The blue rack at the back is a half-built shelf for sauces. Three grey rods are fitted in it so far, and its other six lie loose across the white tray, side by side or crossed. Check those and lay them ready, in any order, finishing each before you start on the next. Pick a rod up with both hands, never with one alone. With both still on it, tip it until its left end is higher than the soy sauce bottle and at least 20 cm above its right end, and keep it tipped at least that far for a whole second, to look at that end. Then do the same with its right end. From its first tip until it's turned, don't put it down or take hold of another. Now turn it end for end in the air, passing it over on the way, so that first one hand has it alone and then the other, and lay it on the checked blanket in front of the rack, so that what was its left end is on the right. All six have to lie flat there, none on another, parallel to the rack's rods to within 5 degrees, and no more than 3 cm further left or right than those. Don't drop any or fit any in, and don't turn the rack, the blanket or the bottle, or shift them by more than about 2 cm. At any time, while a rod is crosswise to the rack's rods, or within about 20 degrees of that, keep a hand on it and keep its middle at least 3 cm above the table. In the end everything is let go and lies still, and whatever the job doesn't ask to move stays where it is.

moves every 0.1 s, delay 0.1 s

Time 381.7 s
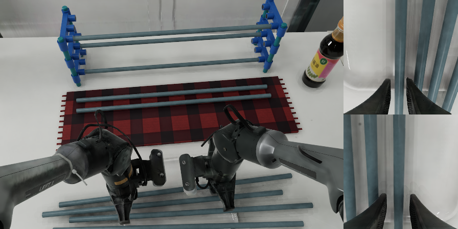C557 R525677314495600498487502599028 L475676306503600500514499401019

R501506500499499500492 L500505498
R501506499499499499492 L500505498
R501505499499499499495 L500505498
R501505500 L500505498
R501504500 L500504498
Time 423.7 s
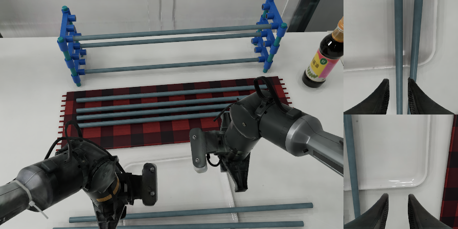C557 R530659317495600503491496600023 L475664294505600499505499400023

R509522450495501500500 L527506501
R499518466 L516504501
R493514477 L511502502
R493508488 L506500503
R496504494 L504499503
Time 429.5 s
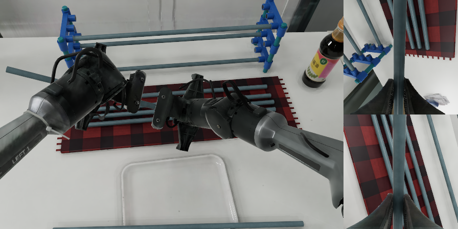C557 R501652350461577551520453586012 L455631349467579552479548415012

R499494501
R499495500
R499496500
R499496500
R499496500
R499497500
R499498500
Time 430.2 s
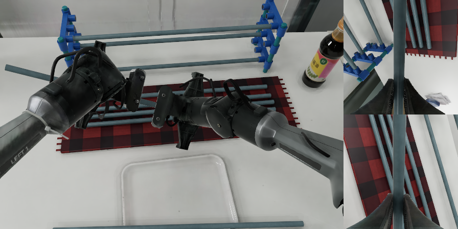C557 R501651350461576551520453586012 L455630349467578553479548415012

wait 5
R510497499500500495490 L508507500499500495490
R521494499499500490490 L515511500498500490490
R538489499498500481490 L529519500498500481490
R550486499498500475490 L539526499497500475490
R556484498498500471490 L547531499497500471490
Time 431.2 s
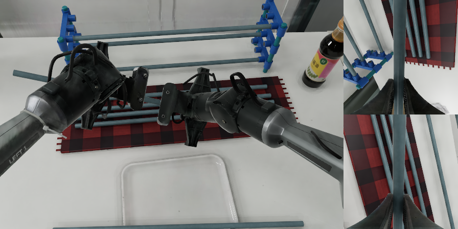C557 R508647351470580551514450586012 L460632349477582553485550415012

R558485498497500470490 L551533499497500470490
R556485498497500470490 L555534498496500470490
R555486498496500469490 L557534498496500470490
R552486498496500469490 L560533497496499469490
R551486498496499469490 L562532496496499469490
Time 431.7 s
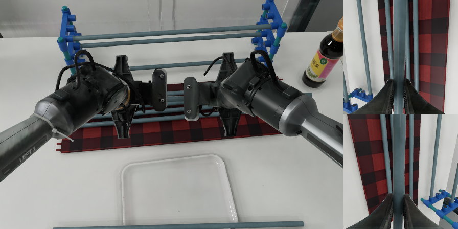C557 R529638351504586551494449586012 L479643350511585552505552415012

R543489498496499474490 L555528496496499474490
R534493498496499478490 L547523496496499478490
R520498499497499487490 L530515496497499487490
R510503499497499493490 L515510497498499493490
R503506499498499497490 L506507497498499497490
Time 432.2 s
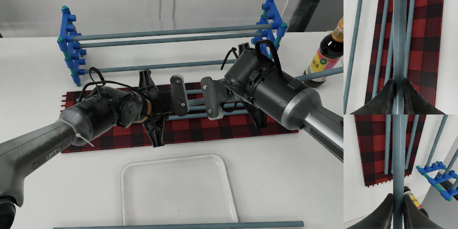C557 R544632352529582550480454586012 L497651351536578551520547414012

R501507499498499498490 L504506497
R501508498 L503505497
R500508498 L503505496
R500508498 L502505496
R500507498 L502505497
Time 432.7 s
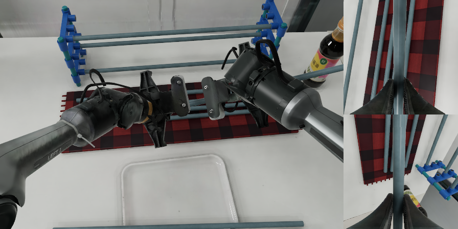C557 R544632352529581550478454586012 L498652350537578551521546414012

R500507499 L502504498
R500506499 L501502499
R499504500
R499503500
R499503500
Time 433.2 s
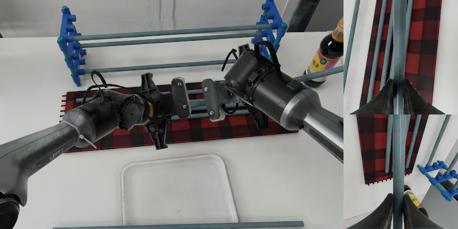C557 R544633352530581550478455587012 L498653350537578550521545413012

R499502500
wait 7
R500500500500500500521
R500500499499501500521
R497491494503499500526
R500481489507500500512 L498499502
R504469483508501504506 L497493496497496497490
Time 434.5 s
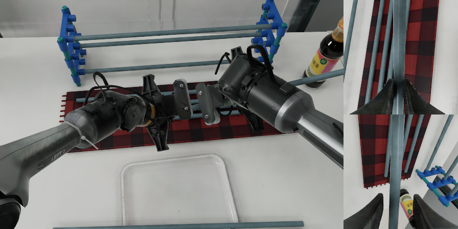C557 R541634351528581551474455586038 L499654349537579549521545413012

R508459481509503509500 L498487489494493495490
R510457478509510518500 L498481480491490491490
R511460476508516527500 L499478474488487489490
R509469478506522532500 L499481473488488489490
R508477482505525534500 L499486474487488490490
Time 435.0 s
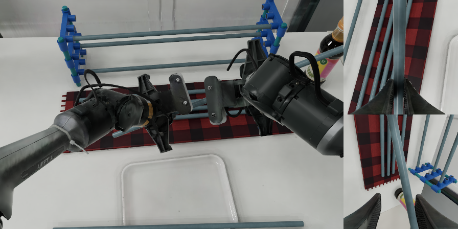C557 R540620343515580558489443581042 L500647344539579547533536412012

R505483486504527534500 L499490476488489491490
R503486489503527534500 L499492477489489492490
R501486491502528533500 L499493478490490492490
R500487493501528533500 L499493479490490492490
R499487494500528533500 L499494479490490492490
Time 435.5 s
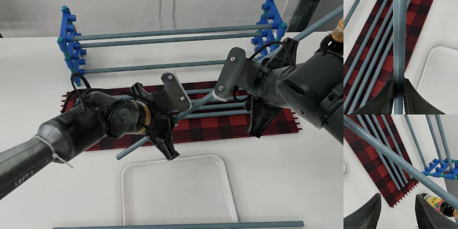C557 R539614339498581559541447575042 L500642335543580542548520414012

R499487495499528533500 L499494479490490492490
R497488496499528533500 L500495479490491492490
R496488497498529533500 L500496479490491492490
R495489497497529533500 L500496479490490491490
R494489497497529533500 L499496478490490491490
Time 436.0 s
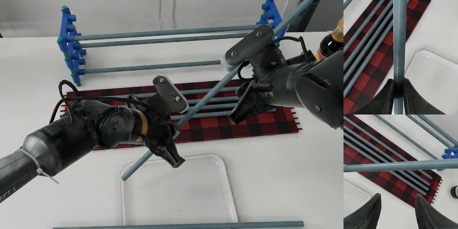C557 R535611337484579559581476554042 L501639328546580539559505419012

R492489497496528533500 L499496477489489491490
R490490498495528533500 L500497476489489491490
R484491496494528532500 L500498473487487489490
R479493494494528532500 L500498471486486488490
R472495490495524529500 L500498469485485487490
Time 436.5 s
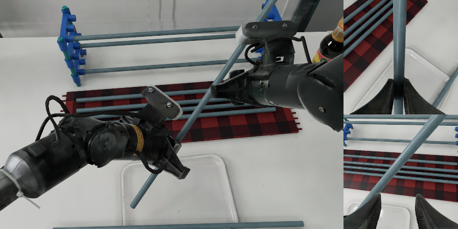C557 R528609337473575560596518520042 L502637318551579535569486429012

R469498488496520525500 L501498469485484486490
R474498488498513516500 L501498475488486488490
R481497490500508509500 L501499482491488490490
R493497495501505503500 L500499491495492494490
R501498499501504501500 L500499497498495496490
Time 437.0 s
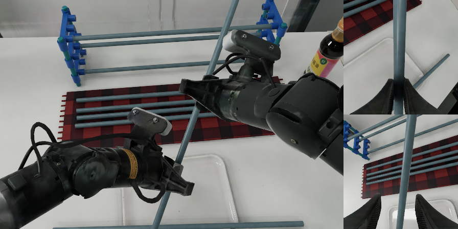C557 R514609331465571562590544501042 L503636306557576531577465446012

R506499502500503500500 L499499501500498498490
R507500502 L499499502
R508500502 L499499502
R507500502 L499500502
R507499502 L499500502
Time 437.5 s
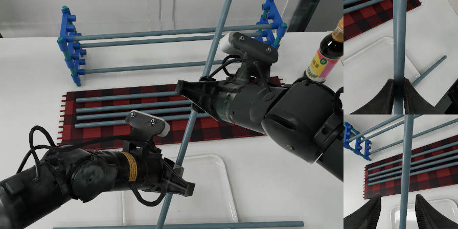C557 R513609330465570562590544500042 L503636306558576531577462449012

R506499501
R505499501
R503499500
R502499499
R502499499
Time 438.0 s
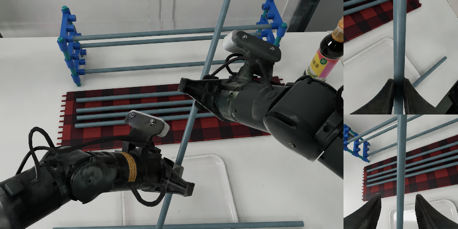C557 R515609331467570563590544498042 L503636306558575532577463449012

hold
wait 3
R497508507
R495516514
R492520518500500500492
R490522519500500500492
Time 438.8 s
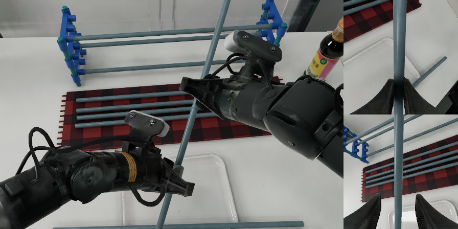C557 R515610332467570563590544498042 L503636306558575532577463449012

R491518515500499500489
R493513511500499500493
R494508507500499500491
R495506504500499500493
R496505504
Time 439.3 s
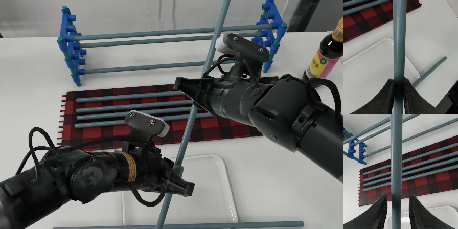C557 R513615337467571563590544497024 L503636306558575532577463449012

R496504503
R496504503
R496504503
R496504502500499500478
R497502501500500500478
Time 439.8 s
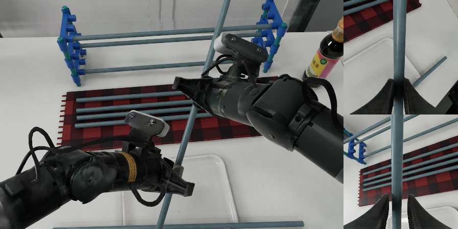C557 R513616337467570563590544498017 L503636306558575532577463449012

R499501501500500500489
R499501500500500500489
R499501500500500500489
L500499500500499500521
L500499500500500500521
L493491497500499500524
R500498500 L486484493500500500511
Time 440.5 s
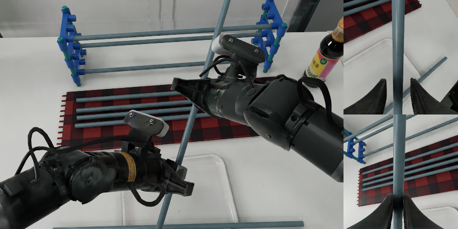C557 R512617338467571562590543498012 L503636306558575533577463449032

R498495502501495496490 L482485492499500501505
R497493504502490491490 L480492493
R494493507503481483490 L476498493499502504500
R493493509503476479490 L470501491500503506500
R493499510503472476490 L467506489501507509500
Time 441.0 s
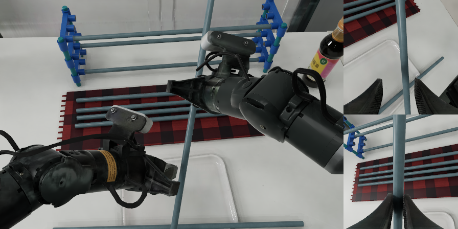C557 R510616339468573561594532511012 L496629304558574534577463448040

R493503510502471475490 L466509487501509511500
R492509511502470475490 L466514486502511513500
R492513511502470475490 L466518485502513514500
R492519511502469476490 L466522485502515516500
R492522512502469476490 L465525485502518518500
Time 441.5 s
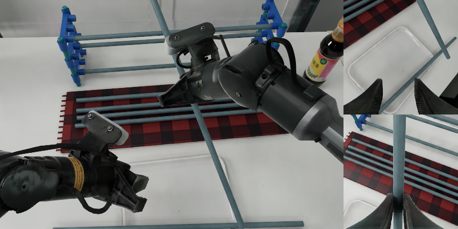C557 R506620344471581552586498551012 L483631300552579531574476437040

R491527512501469477490 L464528484502520519500
R490531512501469477490 L464530483502522520500
R490537512500469478490 L463533481501525521500
R490541513500468478490 L463534480500527521500
R489548513499467478490 L462536479498529521494
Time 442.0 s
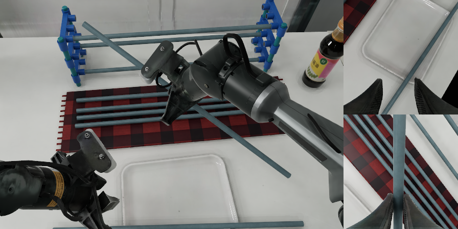C557 R502635350478588542551473582012 L470641295539589522557496418040

R489553513498467478490 L463537479497531521494
R488560513496468480490 L466539480495533521491
R488565513495469481490 L468542481493534520494
R491561510491476486490 L479540488492527516500
R493555506489482490490 L489537493492521512500
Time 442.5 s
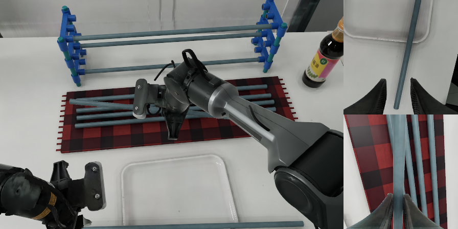C557 R498662355489595530502470595012 L458654288522597508517504402030

R496539501491490495490 L495525497494511507500
R498527499495496499490 L497515498496506504500
R500514500 L498508496497503503500
R499507501 L497506495497502503500
R500503500 L497506494497501502500
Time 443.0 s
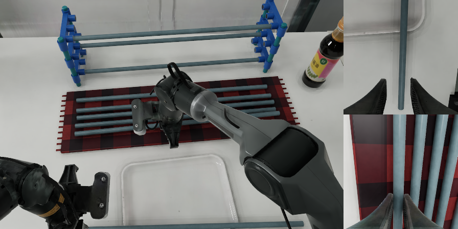C557 R497677356493597522487477597012 L456660288516599502505501400030

R501502499 L497506495497501502500
L498505495497501502500
L499503497
L499502498
L499501498
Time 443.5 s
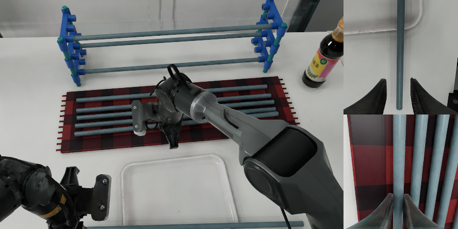C557 R497678356493597522487477596012 L456662288514599500504499400030

hold
hold
hold
hold
hold
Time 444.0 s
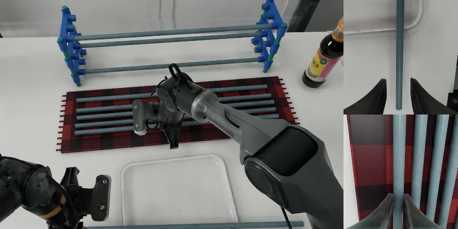C557 R497678356492597521489478597012 L455662287514599499503499400030

R500498500499500500514
R500498499499500500511
R501493499500500500510
R500488500
R503472495
R506457491
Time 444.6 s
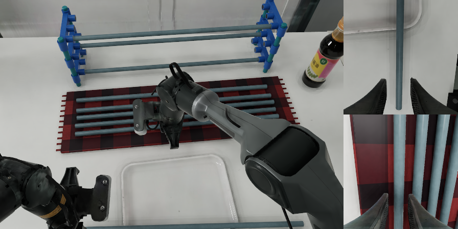C557 R497677355492598521489479597023 L455662287514599499503499400030

R515450474498500501500
R523451458495501501500
R529464443493501500500 L504500500
R530474436492501500500 L508500500500500502500
R531487432492502499500 L515500500500499503500
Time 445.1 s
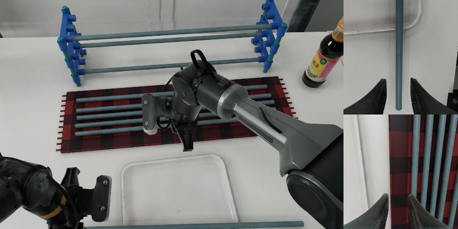C557 R506659342491598517490483598023 L456662287514599499503499400030

R529495429492502499500 L520500502501499504500
R528503429492502499500 L527500505502498505500
R525508430492502500500 L531500505502498505500
R523515432493503501500 L534502506502498504500
R521519433494503501500 L536504506502498503500
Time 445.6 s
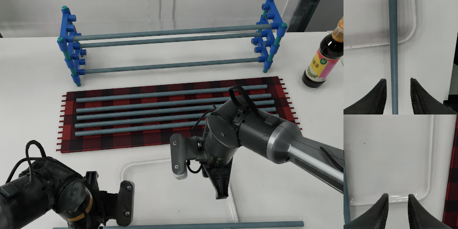C557 R521658313495600504492496600023 L464664286505600497502497400030

R514522443496503500500 L533505505502498501500
R507521453497503500500 L529504505
R498517470 L520502506502498499500
R493514481 L514500506
R492508491 L510498506502499498500
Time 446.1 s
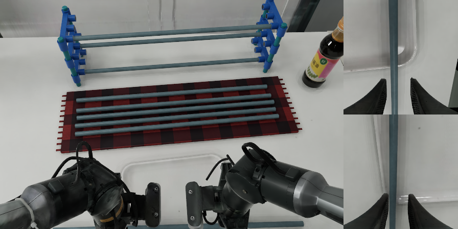C557 R527666292496600498495502600023 L473666286501600497503497400030

R494504496 L508497506502499498500
R497502498 L507497506502499498500
R498502499 L506497505502499498500
R499502499 L506497505502499498500
R499502499 L506497505502499498500
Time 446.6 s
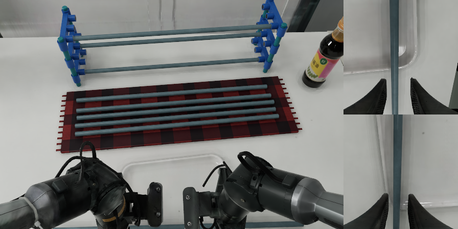C557 R526667291495600499496501600023 L474667286501600497503497400030

L505497505
L503498503
L502499501
hold
hold
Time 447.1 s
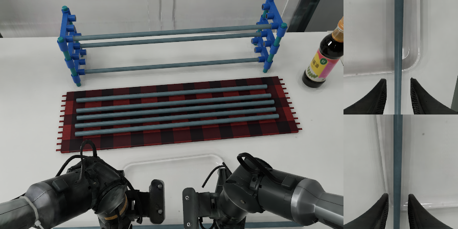C557 R526667291495600499496501600023 L475666287503600499504499400030

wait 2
R500511499 L499511501
R499522499 L499523501
R499528500 L498529500
R499528501 L496531498
R498520501 L496524497
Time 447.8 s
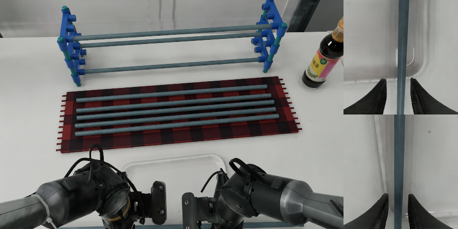C557 R526674290496600498496502600023 L476672289503600500504500400030

R498514501 L497517496
R499507501 L497510496
R500503501 L496506495
L496504495498501500491
L496503495498501501491
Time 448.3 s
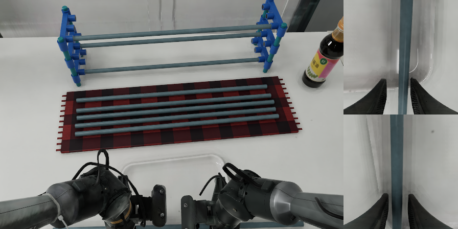C557 R525678291495600499497501600023 L476677289503600501504500400028

L496503495498500501495
L495503495
L495503496
L497502497
R500500499499500500476 L499500499500500500479
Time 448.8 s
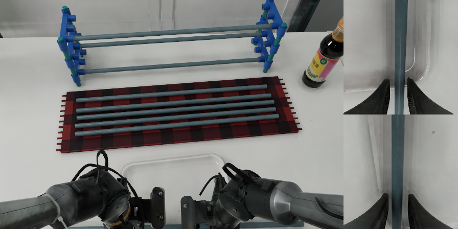C557 R525678291495600499496501600023 L475677288503600499504499400021

R500500499499500500476 L500500500500500500479
R500500500500500500489 L499500500500500500489
R500500500500500500489 L499500500500500500489
R500500500500500500489 L500500500500501500489
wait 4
R500492501 L499492501
R499484503 L499483503501501500490
R495470513505501501490 L496468513505501501490
R493458522509501502490 L494454523509501502490
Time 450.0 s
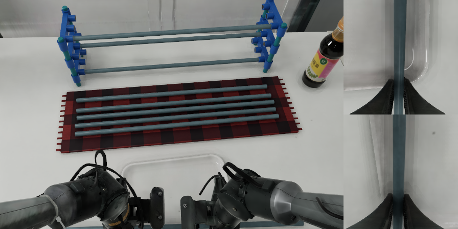C557 R525677290495600498496501600012 L475676288503600499504499400012

R488453537514502505490 L490446539514502504490
R485452547517502506490 L487444550517502505490
R482456555519503507490 L485445558519503507490
R481459559520503508490 L484446561520503508490
R479464562521503510490 L483449563521503509490
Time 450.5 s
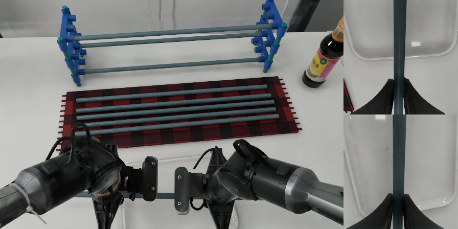C557 R519662305488598515500485599012 L470658303496599515499515401012

R477468564521503511490 L482451565521503510490
R475473568521503513490 L481453567520503512490
R474476570520503514490 L481455569519504513490
R473479572519503515490 L482457570518503514490
R472481573518502516490 L482458570518503515490
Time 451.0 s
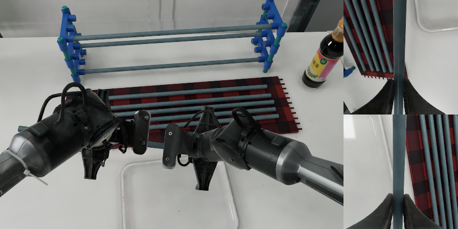C557 R511654326476590536509465593012 L462643326483592536491535407012

R475484564516501515490 L485463560515502514490
R477487553513500514490 L488469549512502513490
R484488533509500509490 L493478530508501508490
R490488519507499505490 L496485517505501504490
R494488510505499503490 L499489508504500502490
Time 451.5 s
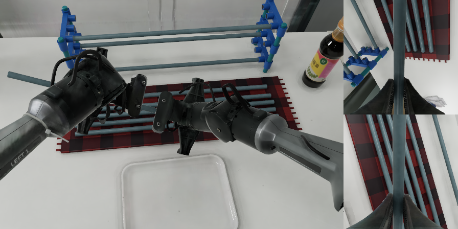C557 R502653348462578549520455587012 L456632347469581550480546414012

R496488507504499502490 L500490506503500501490
R496488507504499501490 L500491505
R496487507505499501490 L499491506
R496489505504499501490 L500493504
R497492504503499501490 L500495503
